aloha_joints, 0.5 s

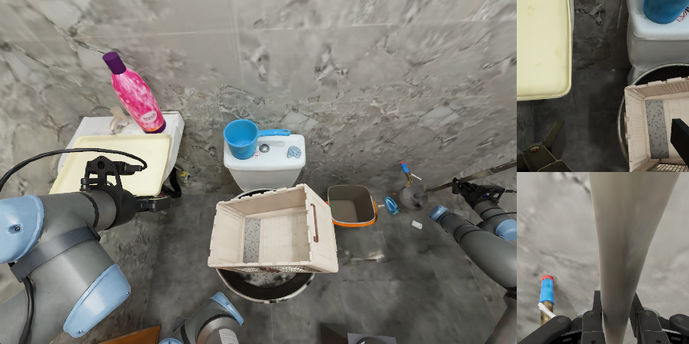R joints -127 -164 -65 22 122 -19, 726 -856 579, 92 -4 -39, -2 -100 6, 25. L joints -45 -54 -110 -85 69 39, 379 368 1028, 49 -1 -87, 2 -100 3, 87. Camera 190 59 1538, 49 6 -87, 7 -100 -3
[-0.784, -0.947, -1.915, -1.482, 1.212, 0.685, 1.00, -2.225, -2.861, -1.141, 0.384, 2.137, -0.340, 0.28]

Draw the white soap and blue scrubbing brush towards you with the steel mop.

[-0.784, -0.947, -1.915, -1.482, 1.212, 0.685, 1.00, -2.238, -3.165, -0.612, 0.171, 2.081, -0.311, 0.00]
